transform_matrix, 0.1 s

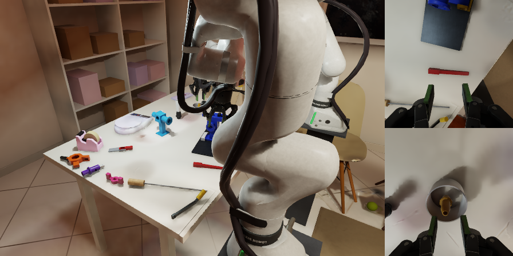R 620 -236 98, 1 0 -100, -52 -85 0, 34. L 299 163 188, 15 -2 -99, -87 -48 -12, 41. Camera -104 936 642, 49 -73 -48, -83 -55 -1
right matrix: 0.853 -0.522 0.010 0.620 -0.522 -0.853 -0.001 -0.236 0.009 -0.005 -1.000 0.098; gripper: 0.034
left matrix: 0.471 -0.870 0.146 0.299 -0.878 -0.478 -0.022 0.163 0.089 -0.118 -0.989 0.188; gripper: 0.041

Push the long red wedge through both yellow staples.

right matrix: 0.854 -0.520 0.011 0.620 -0.520 -0.854 -0.002 -0.235 0.011 -0.004 -1.000 0.099; gripper: 0.033
left matrix: 0.261 -0.964 0.050 0.288 -0.964 -0.263 -0.038 0.198 0.050 -0.038 -0.998 0.188; gripper: 0.042
